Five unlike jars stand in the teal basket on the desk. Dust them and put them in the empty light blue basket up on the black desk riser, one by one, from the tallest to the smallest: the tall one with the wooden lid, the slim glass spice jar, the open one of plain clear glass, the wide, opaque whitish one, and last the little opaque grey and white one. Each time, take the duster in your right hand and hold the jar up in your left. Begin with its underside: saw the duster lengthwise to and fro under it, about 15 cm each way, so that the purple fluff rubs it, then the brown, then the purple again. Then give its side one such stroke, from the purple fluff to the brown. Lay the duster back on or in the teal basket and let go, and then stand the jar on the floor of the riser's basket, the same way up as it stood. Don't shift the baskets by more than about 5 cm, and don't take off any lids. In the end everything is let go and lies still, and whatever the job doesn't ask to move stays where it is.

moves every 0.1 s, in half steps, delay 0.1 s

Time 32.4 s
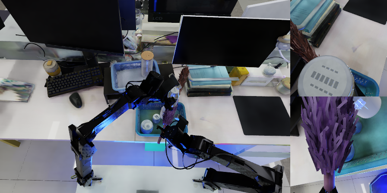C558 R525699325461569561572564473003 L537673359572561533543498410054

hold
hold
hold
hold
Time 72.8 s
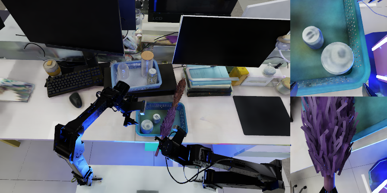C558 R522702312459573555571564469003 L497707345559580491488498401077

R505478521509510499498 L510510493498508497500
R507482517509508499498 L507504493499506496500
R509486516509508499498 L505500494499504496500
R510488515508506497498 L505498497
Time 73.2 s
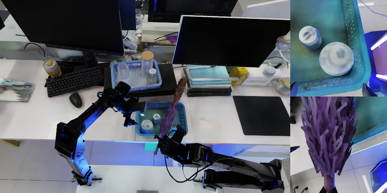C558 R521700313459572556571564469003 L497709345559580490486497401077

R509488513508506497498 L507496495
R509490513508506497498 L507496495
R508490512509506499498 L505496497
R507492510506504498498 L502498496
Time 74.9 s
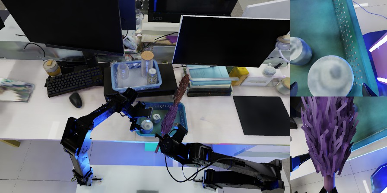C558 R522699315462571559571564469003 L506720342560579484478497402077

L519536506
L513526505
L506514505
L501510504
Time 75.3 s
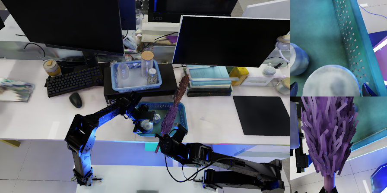C558 R522699315462571559571564469003 L510725342560578484477497403077

L498508504501498504460
L496508505501498504460
L496508505501498504460
L496508505501498504460
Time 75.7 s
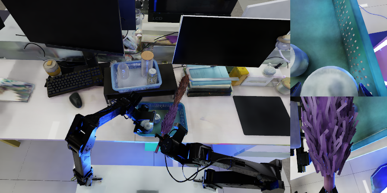C558 R522699315462571559571564469003 L510725342560578484477497403069

L496508505501498504460
L498496504502496503490
L499482503502494503490
L501454502502490503490
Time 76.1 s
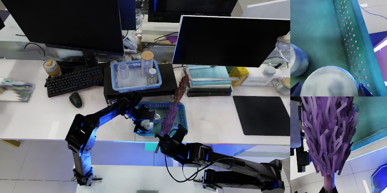C558 R522699315462571559571564469003 L510725342559579485479497402069

L504428499500488500490
L511426495499492496490
L515426497499492496490
L517424500498488497490
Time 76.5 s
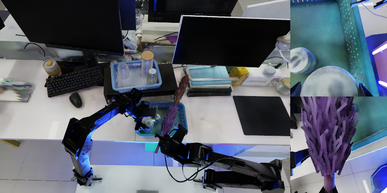C558 R522699315462571559571564469003 L511715342558581489485497401069

L521416505499486496490
L526414513501484494490
L527418518499482496490
L528424519498482497490
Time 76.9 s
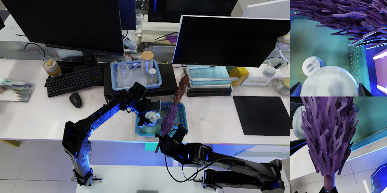C558 R522699315462571559571564469003 L515701346560580497496499400069

L529430521496482498490
L532430522496482498490
L532430522498482497490
R495500506 L530432518498484497490
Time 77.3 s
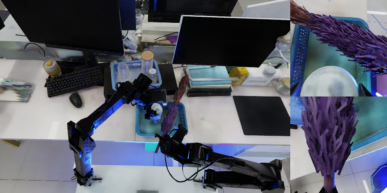C558 R522699315462571559571564469003 L521689351560580503507499400069

R491500508501498502497 L527442515499488498490
R488500508 L524450513499490498490
R489500505 L516464506499494498490
R482504510500494500498 L509474503
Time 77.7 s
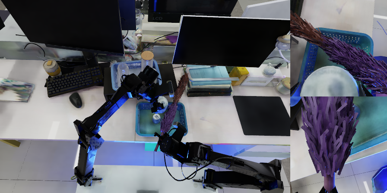C558 R521699316462570560571564470003 L526681355559580507514499401069

R477502513500490500498 L507478500
R475498513498490501497 L509478499499498496490
R478496510499490503497 L509480499
R480498509499492503498 L507480500
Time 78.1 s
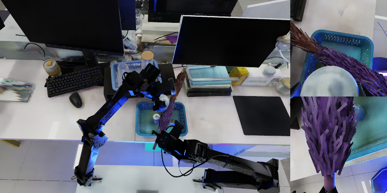C558 R519699319461570559572564473003 L527679355559581508516498401069

R483500504499494503497 L504484499
R483498504498494501498 L503486498
R485496506498494501498 L503488498
R483496507499492503497 L503488498
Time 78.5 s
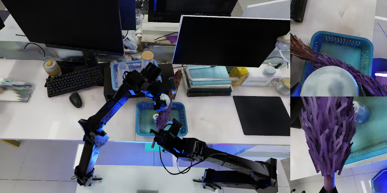C558 R517698321460570559573563475003 L527679356559581508516498401069

R487498502499494503497 L502488496
R487498499 L502488496
R492500498 L503488498
R493498497 L503488498
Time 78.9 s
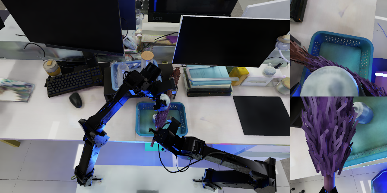C558 R516698322459570559574563476003 L527678356559581508516498401069

R493498497 L502490496
R493498497 L502494496
R493498497 L503496498
R496500498 L502498499
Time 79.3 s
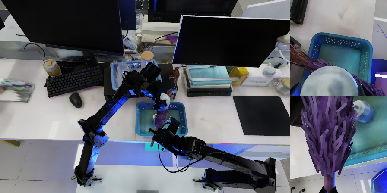C558 R516698321458570558573564476003 L528677355560580508516498401069

hold
hold
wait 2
R500486500502502499497
R500470500504504499497
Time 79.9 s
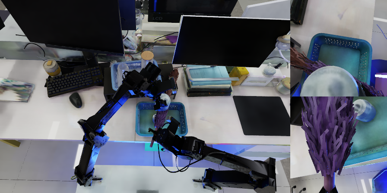C558 R515698321458570558573564476003 L528677355560580508516498401069

R497476482504504499498
R496490466505506497498
R489492449505506497498 L498506504
R487492443504508499498 L498506504
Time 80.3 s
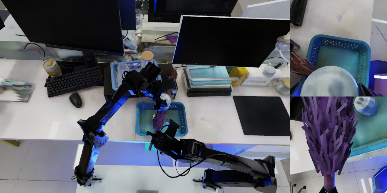C558 R512695314457570558574564477003 L528676355561579507515497401069

R487492439506508498498 L498506504
R489490439506510498498 L498504504
R491490438508510497498 L498504501
R492492440508512497498
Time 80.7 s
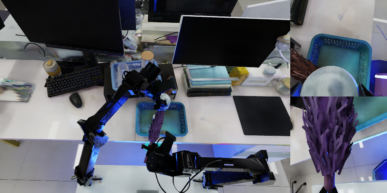C558 R507694299457570557573564477003 L528677355560579508516498401069

R493494441510512498498
R493494444512512496498
R496494456512510496498
R500492466512508496498
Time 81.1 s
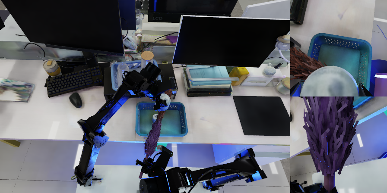C558 R503694285459570558573564476003 L528677355560580508516498401069

R511492505513508498498
R518492536513506498498
R527494567514506495498
R530494574514504495498
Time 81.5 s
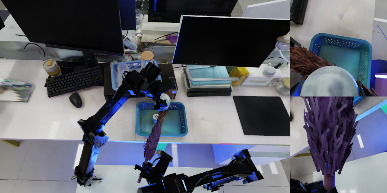C558 R504693287459569560571565474003 L528677356560579508516498401069

R531496576513502494498
R530498574511500495498
R527500574510500493498
R527502574510500493498
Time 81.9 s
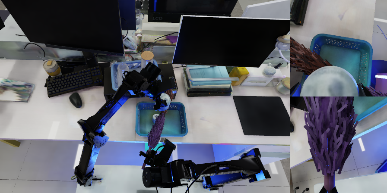C558 R508693300461568562571565474003 L528677356560579508516498401069

R526502572510500493498
R526500569508500494498
R525498571509502496498
R526496572509502496498
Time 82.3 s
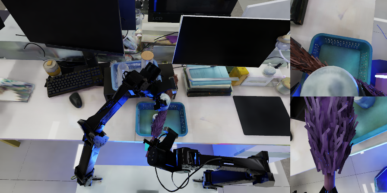C558 R512695312462568563572564475003 L528677355560580508516498401069

R522496563509502496498
R519494552509502496498
R522502528509502499498
R530508511507502500498
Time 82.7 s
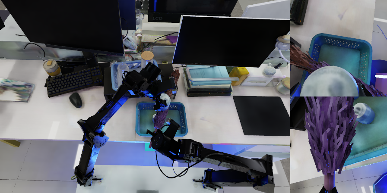C558 R515696320463567564573564476003 L528677355560580508516498401069

R547510497507504500498
R561510489503504498498 L502498503
R566496486 L502498503
R566486486 L502498503
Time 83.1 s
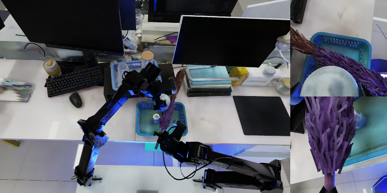C558 R524696318461565565572565477003 L527677355560580508516497401069

R545458491501500494498 L502498503
R525436497501498494498 L502498503
R498448504501492494498
R483478507500488493498
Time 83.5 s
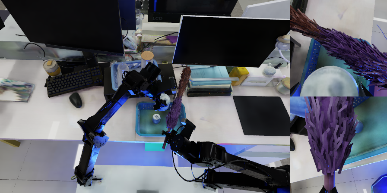C558 R528685318460564566572567479003 L527677355560580508516498401069

R480504485497488492498
R482504464499494496498
R483504444
R479504434499500498498
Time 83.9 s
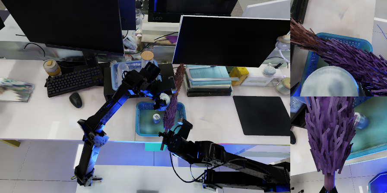C558 R524685312459566563575564483003 L527677356560580508516498401069

R480504429 L503500498
R479504427 L503500498
R479506427497500499498 L505500497
R481506430 L503498498
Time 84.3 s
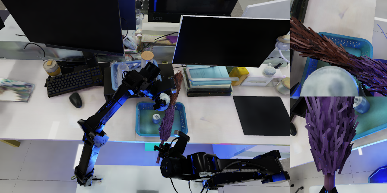C558 R519685299458566562575564483003 L527677356559580508517498401069

R490504454 L503498498
R493504461500500500498 L503498498
R493502466
R492504464
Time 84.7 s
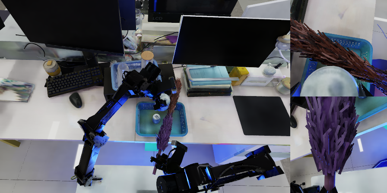C558 R517686290457567561574564482003 L527677356559580508516498401069

R495502472
R500502486
R500500490503498498498
R500500490
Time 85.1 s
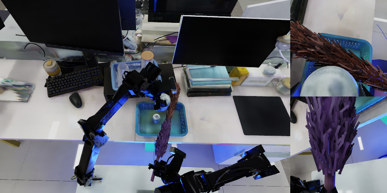C558 R515686285457567560574565481003 L528677355560580508516498401069

R499500488505498497498
R499500488505500497498
R499500488505500497498
R499500488507498495498
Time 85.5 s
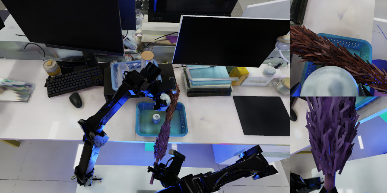C558 R514686283456567560574565481003 L528677355560580508516498401069

R503500493507498495498
R504498499507498495498
R505496504505500497498
R503498505507500495498
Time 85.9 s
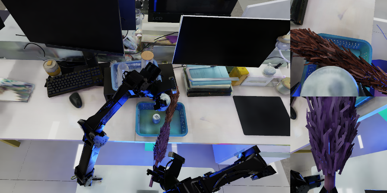C558 R514686281456568559574565481003 L528677355560580508516498401069

R506500505507498495498
R506500505507498495498
R506500505507498495498
R505498507506500498498
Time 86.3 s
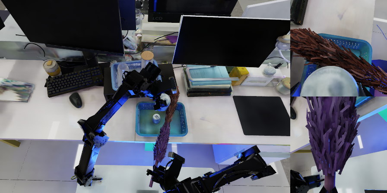C558 R514687281457568559575564481003 L528677355560580508516498401069

R502498506
R501498504
hold
hold
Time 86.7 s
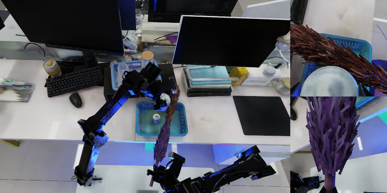C558 R514686281457567561575564483003 L528677355560580508516498401069

hold
hold
hold
R506508508 L490498510500496500490
R512516514 L479494519501492497490
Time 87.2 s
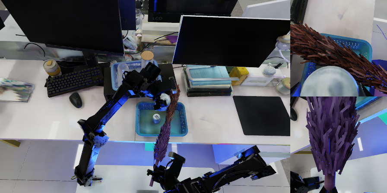C558 R515687281457566561575564484003 L527677356560580508516498401069

R520530525 L463490535501486494490
R527542535 L452484553504480492490
R531548537494502502498 L447484561506474491490
R528550534492502503498 L448488563504472492490
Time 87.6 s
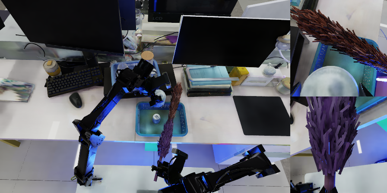C558 R520694289458565563576564485003 L519675363562577515527497404069

R527554528491502504498 L451490563504470495490
R525556526491502504498 L452492565504468495490
R524556527491500504498 L449496567505464497490
R523556526491500504498 L447496571506460498490
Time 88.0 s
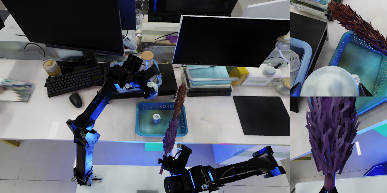C558 R527704296459566563575564482003 L511674373561574526543496410069

R518558522491500504498 L446496574506458501490
R512562521491498504498 L446496574506458501490
R504560517492498506498 L448498573504458499490
R495554511492498506498 L448504575503458501490
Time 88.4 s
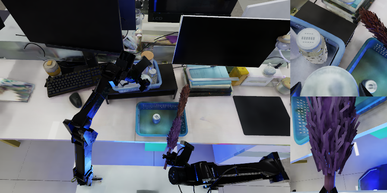C558 R532714301461567563576563481003 L503673383555573540561497421069

R485538503493498507498 L449514577501458502490
R484526499491498508498 L450522576502456503490
R485512496491498508498 L462542568499458506490
R488506494493498507498 L472554561497460507490
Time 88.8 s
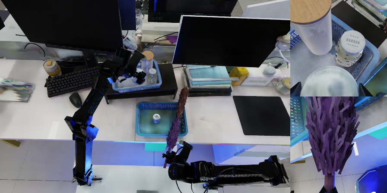C558 R532721303460567563576563481003 L493677396542574553580497440069

R488502494493498507498 L484568547494466509490
R490502492493500505498 L491576540492472510490
R490502492492500506536 L494566531494476509490
R490500492493500507536 L495556528496480508490
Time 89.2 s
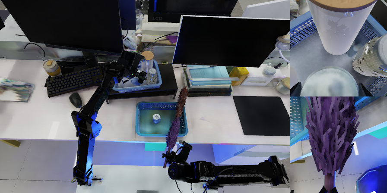C558 R532721303460567563576563481012 L493690401531579553588497453069

R490500492493500507526 L493536522499484506490
R493502493493498505506 L492524520501486504490
R501494487494498502500 L490512514503490505490
R510484483494498502500 L492506513503494505490
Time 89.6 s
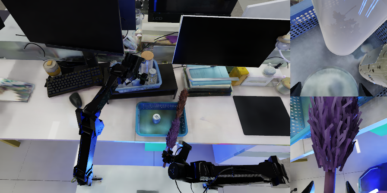C558 R531720302458568561574564479038 L493695403528580553591497458069

R520478479491496501500 L492504510503494505490
R524480478492496498500 L491504508502494506490
R522484480492498498500 L491504508502494506490
R520490484493498497500 L490504507502496506490
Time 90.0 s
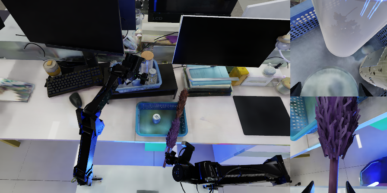C558 R534715298455569557573565478038 L493695403527580554591497458069

R515492487 L491504504
R512496492 L493504505
R510496493497500499500 L495502503501498502516
R510494493 L497502502501498502516
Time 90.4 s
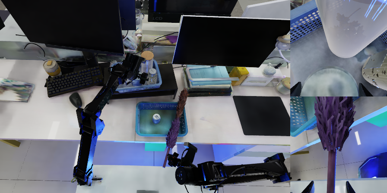C558 R536714297455570555573565477038 L493695404525580555591499459069

R512492492497500499500 L497502502500498500514
R512492492497500499500
R511494495
R506498498 L501502497
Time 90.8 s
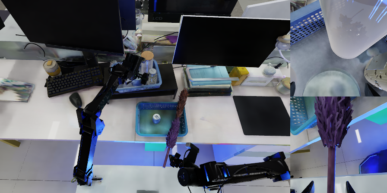C558 R537712295453571553572565477038 L492695404524580555592500460083

R506500501
R504500502
R504502502
hold
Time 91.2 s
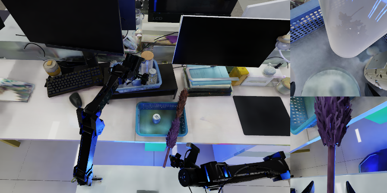C558 R537712295453571553572565476038 L492696404524580555592499460083

hold
hold
R497508507 L498486494501502502500
R494514512 L495476489501504502500
R484524519 L488452476503508501500
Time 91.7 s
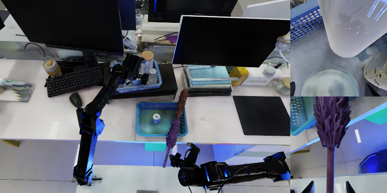C558 R537713296455571554572565476038 L492695403525580554592499460083

R476532522 L486432466504512499500
R477526516498498501500 L488440472503510501500
R476522514 L497452461501514502500
R477524516 L503464444498520501500
